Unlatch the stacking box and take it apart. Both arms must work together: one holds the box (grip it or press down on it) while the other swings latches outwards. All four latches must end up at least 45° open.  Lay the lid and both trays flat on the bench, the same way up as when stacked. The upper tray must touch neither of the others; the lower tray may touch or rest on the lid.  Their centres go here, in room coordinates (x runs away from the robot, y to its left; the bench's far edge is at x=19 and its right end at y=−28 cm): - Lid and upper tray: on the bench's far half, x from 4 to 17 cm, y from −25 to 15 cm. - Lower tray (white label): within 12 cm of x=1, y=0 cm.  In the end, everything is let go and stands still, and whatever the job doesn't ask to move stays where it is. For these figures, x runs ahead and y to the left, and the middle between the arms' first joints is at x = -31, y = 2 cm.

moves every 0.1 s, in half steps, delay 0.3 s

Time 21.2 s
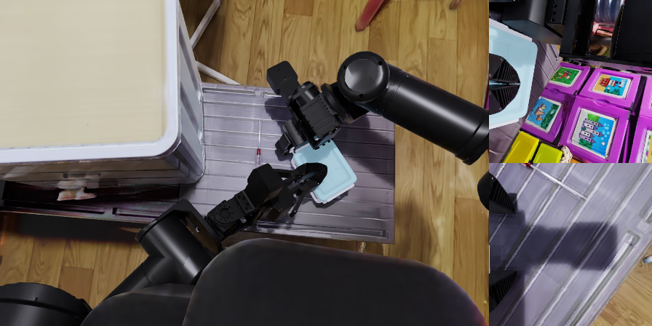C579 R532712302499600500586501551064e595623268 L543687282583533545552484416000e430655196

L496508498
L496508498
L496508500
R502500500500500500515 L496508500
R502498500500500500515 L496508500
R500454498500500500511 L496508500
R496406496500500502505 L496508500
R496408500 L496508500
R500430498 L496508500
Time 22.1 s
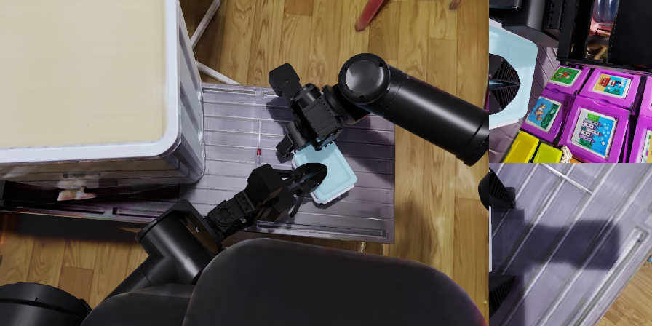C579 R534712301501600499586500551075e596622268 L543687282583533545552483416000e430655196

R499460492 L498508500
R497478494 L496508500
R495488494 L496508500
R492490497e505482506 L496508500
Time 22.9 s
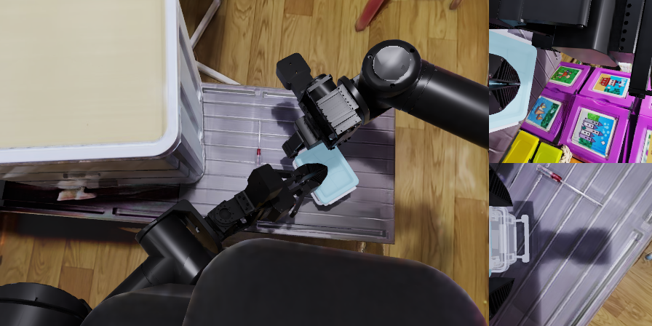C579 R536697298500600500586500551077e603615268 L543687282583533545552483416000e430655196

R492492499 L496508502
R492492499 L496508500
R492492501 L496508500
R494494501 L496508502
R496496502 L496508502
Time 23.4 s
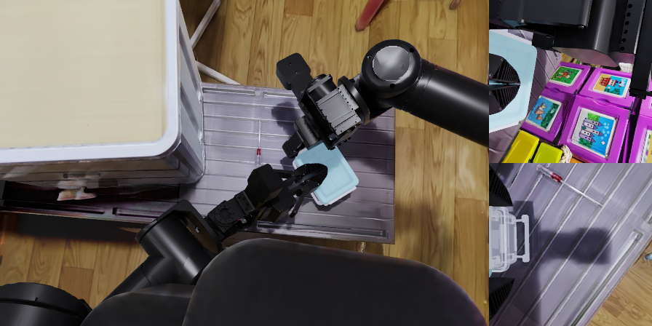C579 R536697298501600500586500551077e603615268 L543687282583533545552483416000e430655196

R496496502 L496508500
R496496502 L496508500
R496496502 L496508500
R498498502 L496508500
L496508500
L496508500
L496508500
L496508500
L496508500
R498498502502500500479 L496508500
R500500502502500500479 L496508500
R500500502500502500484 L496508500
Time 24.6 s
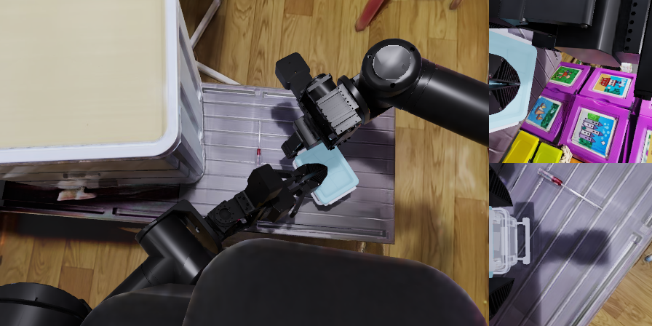C579 R536696298500600499586501551077e603614269 L543687282583533545552483416000e430655196

R502502500500502498493 L496508500
R502502500500502498493 L496508500
R502502500500500500492 L496508500
R497504508 L496508500
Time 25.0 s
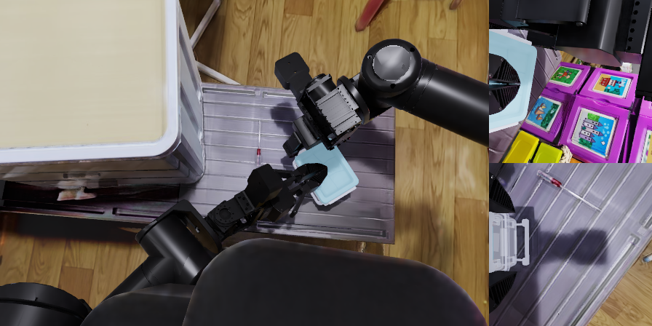C579 R535695298499600500586501551065e603614269 L543687282583533545552483416000e430655196

R495504514 L496508500
R492510517 L498508500
R492516519 L498508498
R494522518 L498508496
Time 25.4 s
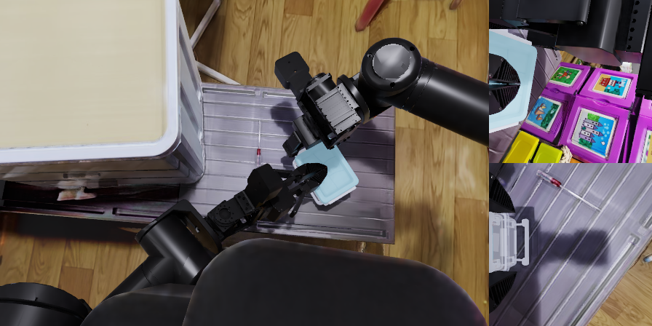C579 R535696299499600499586501551066e602614269 L543687282583533545552483416000e430655196

R497522512 L498508496
R499520506e490500505 L500508496
R502518504 L500508496
R504516500 L500508496
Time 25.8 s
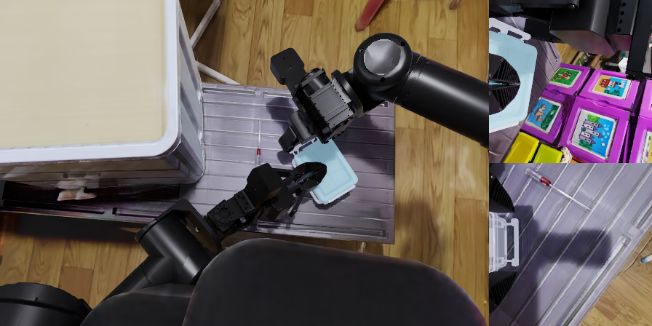C579 R533698302499600500586501551066e599615270 L543687283583533545552484416000e430655196

R504516500 L500508496
R504518500 L500508496
R504520498 L500508496
R504516498 L500508496
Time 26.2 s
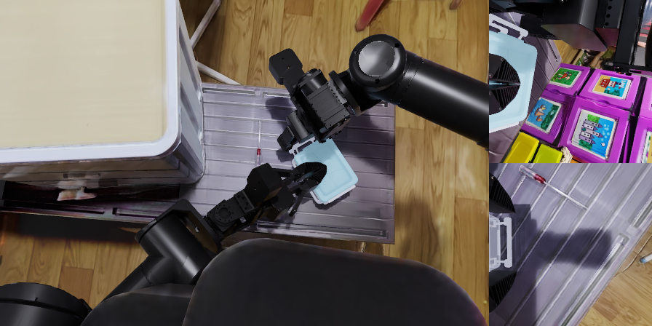C579 R532700302499600500586501551065e598615271 L543687283583533545552484416000e430655196

R504512498 L500508496
R504508496500500498504 L500508496
R504508496 L500508496
R504506498 L500508496
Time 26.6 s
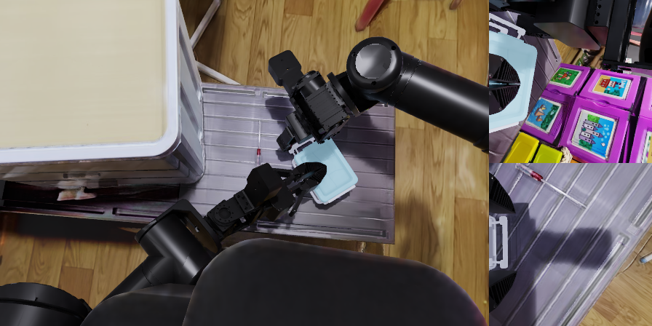C579 R532702303499600500586501551064e598616271 L543687283583533545552484416000e430655196

R504506498 L500508496
R504506496 L500508496
R504506496 L500508496
R504506498 L500508496
R504506498 L500508496
R504506496 L500508496
R504506496 L500508496
R504506498 L500508496
R504506498 L500508496
R504506496498500498515 L500508496
R504506496498500498515 L500508496
R504458498500500498511 L500508496
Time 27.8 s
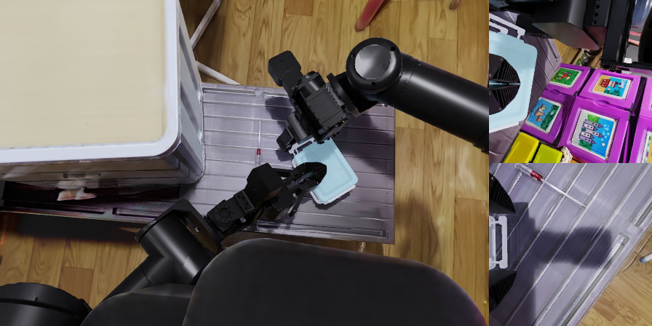C579 R532702303499600500586501551064e598616271 L543687283583533545552484416000e430655196

R500412500500500498505 L500508496
R526424502 L500508496
R555460493 L500508496
R572476484 L500508496
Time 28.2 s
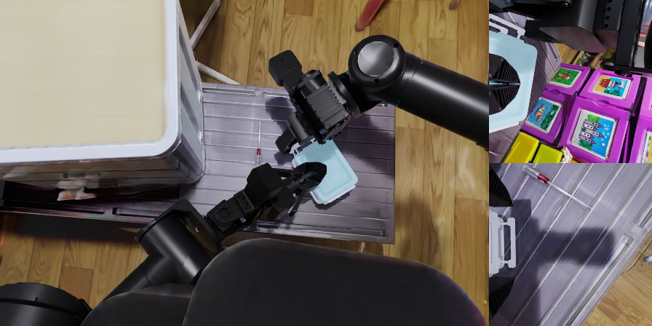C579 R533700301500600499586501551077e598615271 L543687283583533545552484416000e430655196

R539484491 L500508496
R534492481 L500508496
R547494464e551482468 L500508496
R560496457e560478459 L500508496
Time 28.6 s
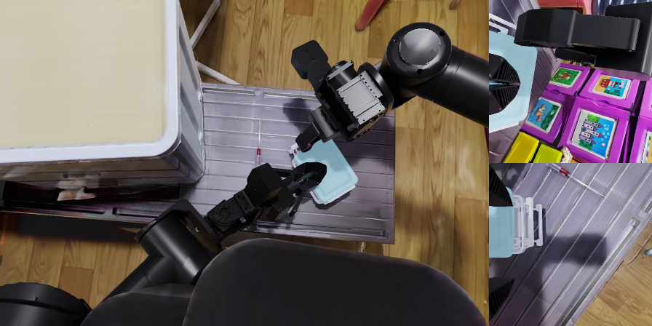C579 R543688300500600500586500551077e609608267 L543687283583533545552484416000e430655196

R536496473 L500508496
R527500464 L500508496
R531502446 L498508496
R538506435 L498508496
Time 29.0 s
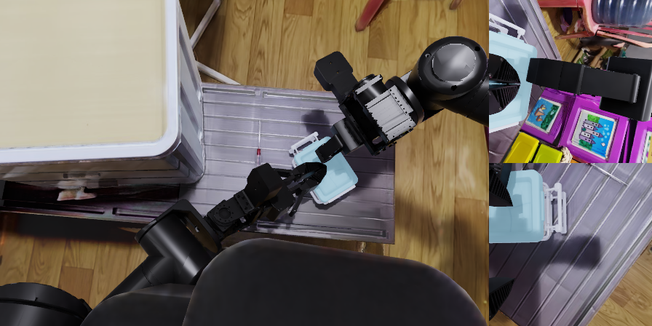C579 R552687294500600500586500551077e617605261 L543687283583533545552484416000e430655196

R522504460 L500508496
R506506456 L500508496
R495508439 L500508496
R494512427 L500508496
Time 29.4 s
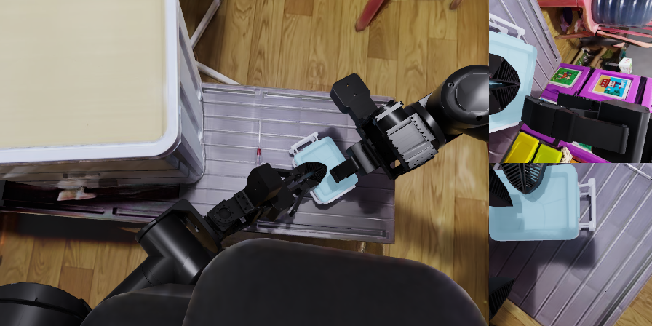C579 R558687284500600500586500551077e624605254 L543687283583533545552484416000e430655196

R496510451 L498508496
R493514465 L498508496
R488520471 L500508496
R487520467 L500508496
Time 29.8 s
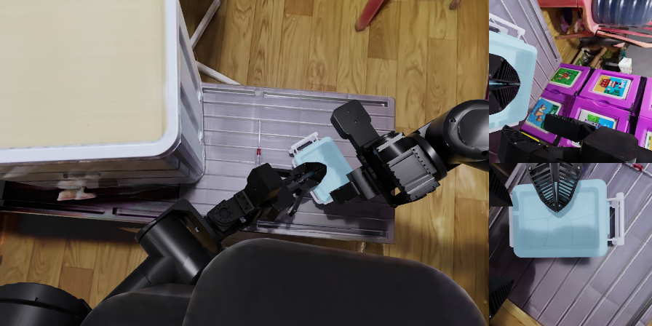C579 R557688273500600500586500551077e628606249 L543687283583533545552484416000e430655196

R488516473e498502502 L498508496
R491512483e500496504 L498508496
R494510495 L500508496
R496512504 L500508496
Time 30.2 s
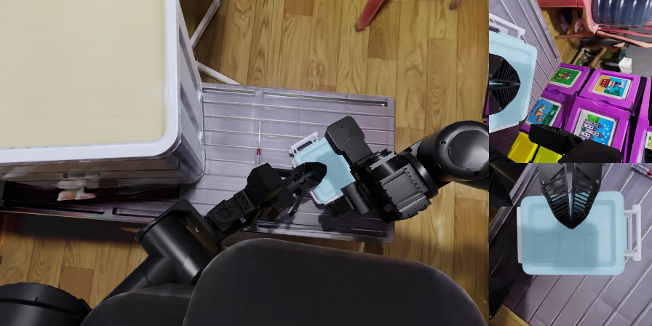C579 R555692268500600500586500551077e628608247 L543687283583533545552484416000e430655196

R498514504 L500508496
R498514502 L500508496
R498512500 L498508496
R498508502 L498508496
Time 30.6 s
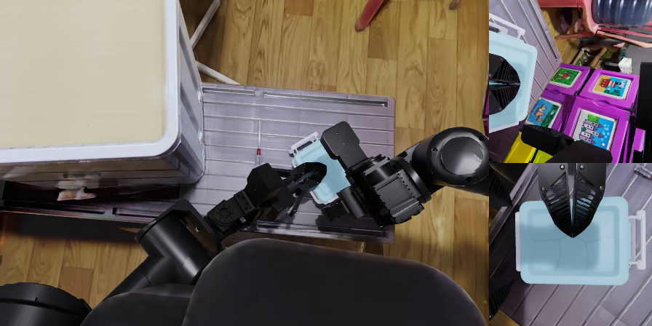C579 R554693267500600500586500551078e627608248 L543687283583533545552484416000e430655196

R495506506 L500508496
R495504506 L500508496
L498508496
Re499490506 L500508496
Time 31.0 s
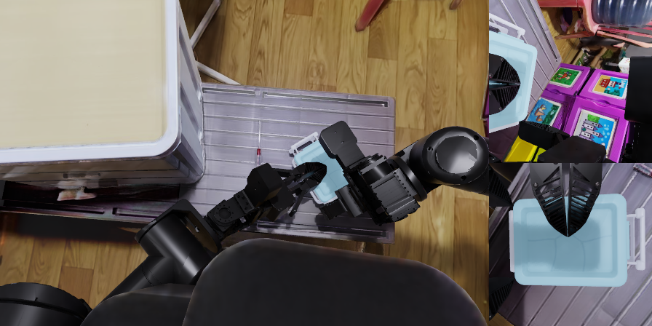C579 R554695268500600500586500551078e627609249 L543687283583533545552484416000e430655196

Re499490506 L500508496
L498508496
L498508496
L500508496
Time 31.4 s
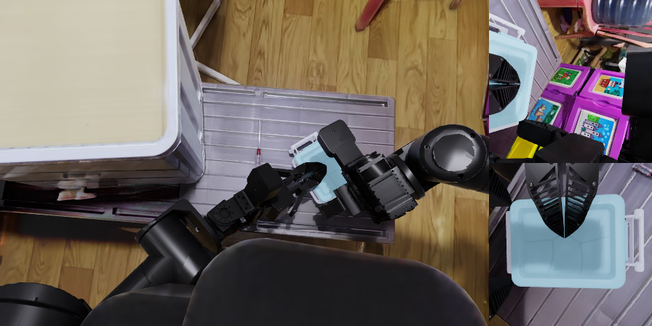C579 R553696268500600500586500551078e626609250 L543687283583533545552484416000e430655196

L500508496
L500508496
L500508496
L498508496
L498508496
L500508496
L500508496
R500500502500500500479 L500508496
R500500502500500500479 L500508496
R500500502500500500484 L500508496
R500500500500500502492 L501508494
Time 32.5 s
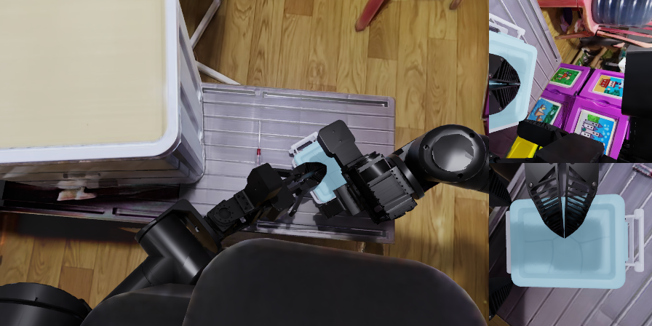C579 R553696268500600500586500551076e626608250 L543687283583533545552484416000e430655196

R500500500500500500492 L501508494
R500500498500502500493 L501508494
R505502492 L501508494
R509504485 L501508494
